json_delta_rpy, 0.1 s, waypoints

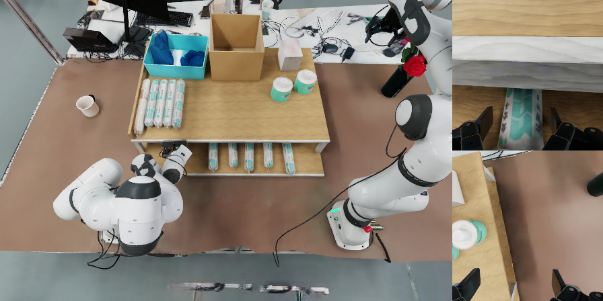R 601 -570 495, 6 4 -100, -19 -98 -5, 88. L 331 301 38, 72 11 -69, 10 -99 -6, 71. Camera -279 26 1223, 45 2 -89, 2 -100 -1

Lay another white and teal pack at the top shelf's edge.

{"left": {"position": {"x": 3.0, "y": 0.1, "z": -2.1}, "rotation": {"roll": 0.1, "pitch": 0.2, "yaw": -0.1}, "grip": 0.75}}
